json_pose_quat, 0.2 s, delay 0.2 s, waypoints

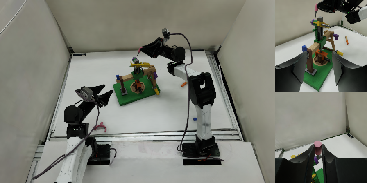R 481 7 337, 22 91 35, 96 -14 -24, 13. L 239 195 303, 76 -61 23, -63 -78 1, 50. Camera -191 23 964, 53 2 -85, -1 -100 -3
{"right": {"position": [0.481, 0.007, 0.337], "rotation": [0.588, -0.488, -0.291, -0.575], "gripper": 0.013}, "left": {"position": [0.239, 0.195, 0.303], "rotation": [0.265, 0.584, -0.205, 0.740], "gripper": 0.050}}

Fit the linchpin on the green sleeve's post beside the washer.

{"right": {"position": [0.478, 0.016, 0.344], "rotation": [0.586, -0.469, -0.294, -0.591], "gripper": 0.000}, "left": {"rotation": [0.265, 0.584, -0.203, 0.740]}}
